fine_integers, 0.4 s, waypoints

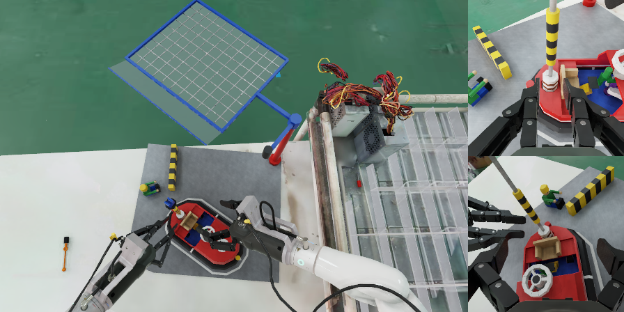R 558 66 151, 36 81 -47, 76 -54 -35, 98. L 537 172 106, 72 -48 -50, -56 -83 0, 27. Camera 447 23 918, 34 -3 -94, 3 -100 4
55835,6591,15076,-20568,-7987,-9415,9842,53684,17193,10619,23838,-7282,13840,2746

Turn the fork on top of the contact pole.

55847,6601,15102,-20564,-7993,-9412,9846,51005,16967,14222,23073,-7784,12589,2664
